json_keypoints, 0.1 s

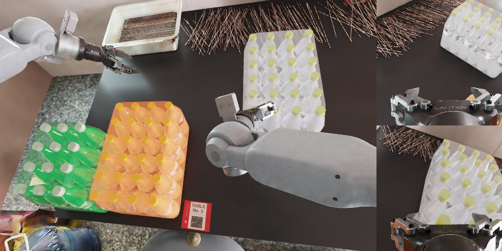R 536 -246 231, 72 -21 -66, 3 -94 33, 101. L 663 150 311, 28 -60 -75, -81 -56 15, 101. Camera 154 -211 858, 43 23 -87, 11 -97 -21
{"right": {"points": [449.8, -220.1, 310.1, 534.8, -188.5, 210.9, 537.9, -302.6, 250.9]}, "left": {"points": [629.3, 222.7, 400.7, 613.9, 116.3, 320.1, 711.9, 184.4, 302.0]}}

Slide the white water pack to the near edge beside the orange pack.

{"right": {"points": [449.2, -222.9, 304.2, 534.8, -192.9, 205.0, 537.1, -306.5, 246.4]}, "left": {"points": [628.1, 217.4, 397.5, 616.7, 106.6, 322.3, 710.3, 179.4, 298.2]}}
